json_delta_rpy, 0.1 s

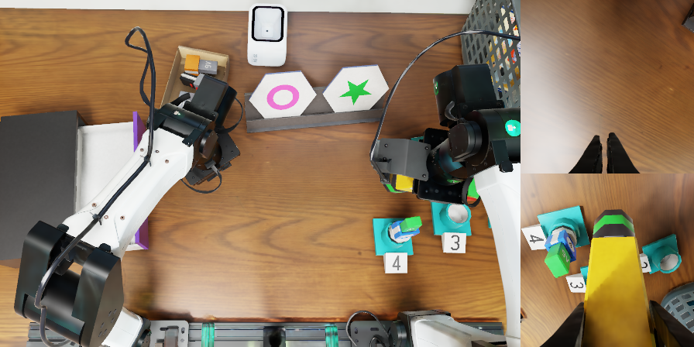R 250 -241 247, 15 -7 -99, 97 -15 16, 36. L 315 103 122, 16 -12 -98, 52 -83 19, 5. Camera 26 34 900, 33 -2 -94, 0 -100 2

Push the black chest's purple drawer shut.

{"right": {"position": {"x": 3.4, "y": -12.3, "z": -5.7}, "rotation": {"roll": -1.7, "pitch": 1.2, "yaw": -3.3}, "grip": 0.00}, "left": {"position": {"x": 2.7, "y": 9.5, "z": -4.1}, "rotation": {"roll": 2.4, "pitch": -0.9, "yaw": 3.3}, "grip": 0.06}}
